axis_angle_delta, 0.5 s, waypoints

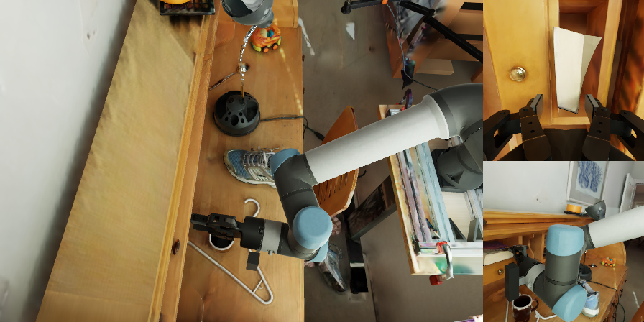R 804 302 256, 99 -11 1, -1 0 100, 52. Camera 690 519 1049, 3 -44 -90, -100 -7 1

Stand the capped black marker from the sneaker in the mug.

position: -3.4 0.4 2.4; rotation: -0.43 -0.71 -0.56 1.1; gripper: 5.2
